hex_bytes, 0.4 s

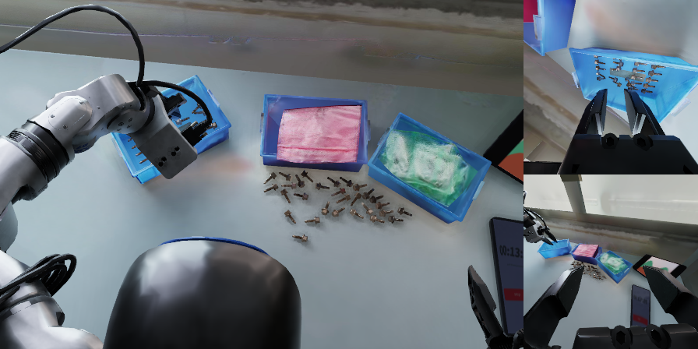R 261 676 113, -27 26 92, 96 4 27, 82. L -128 811 332, 21 94 26, -79 32 -53, 23. Camera 880, 0 95 30, 100 0 0

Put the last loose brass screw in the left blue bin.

8008008008008008000009E46D06F07178877C0B74
